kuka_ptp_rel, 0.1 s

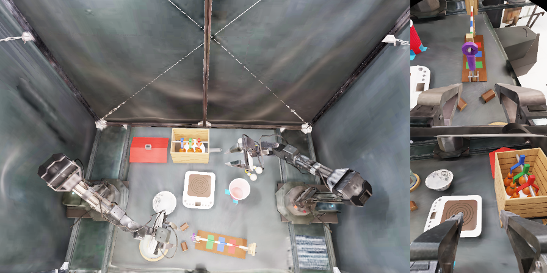R joints -46 -16 47 88 45 -105, 155 -107 219, -6 92 -39, 99 1 -11, 44. L joints -35 -11 45 68 21 -82, -175 106 149, -15 -76 -63, -98 20 -1, 51. Camera -226 7 1233, 43 -1 -90, 2 -100 2

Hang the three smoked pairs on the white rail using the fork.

R: PTP_REL {A1 -2.16, A2 0.37, A3 -0.44, A4 -0.40, A5 0.17, A6 -0.91}
R: GRIP(44.6)
L: PTP_REL {A1 1.04, A2 1.48, A3 -0.66, A4 3.92, A5 -0.78, A6 -4.17}
L: GRIP(51.5)
